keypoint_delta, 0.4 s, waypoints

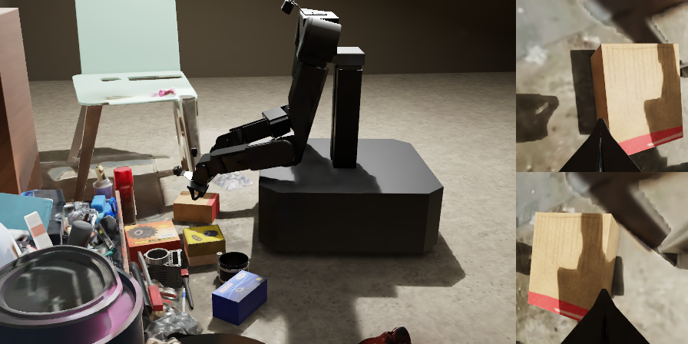R -206 811 2115, -41 87 -25, 3 29 96, 0. L -235 816 1959, -31 89 35, 26 -27 93, 0. Base. Camera 926, 0 34 94, 100 0 0

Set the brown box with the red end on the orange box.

R487534502499500500499500500 L491534504498498500498498500 B500500500
